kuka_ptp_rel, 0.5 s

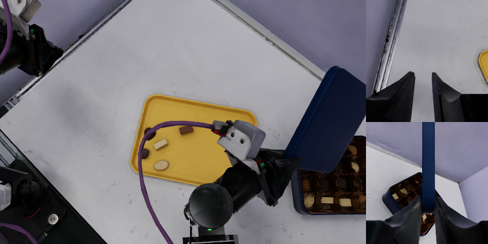R joints 46 100 68 27 55 -33, 426 -78 257, 99 -16 -5, -9 -80 60, 15. L joints 28 58 52 -27 14 9, 293 421 223, 84 17 -52, 20 -98 0, 22. Camera 247 -6 762, 19 20 -96, 68 -73 -2

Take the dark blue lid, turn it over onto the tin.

R: PTP_REL {A1 -0.73, A2 7.02, A3 1.52, A4 4.36, A5 6.76, A6 -17.76}
R: GRIP(0.0)
L: PTP_REL {A1 -0.23, A2 0.01, A3 0.00, A4 0.02, A5 0.07, A6 0.18}
L: GRIP(21.5)
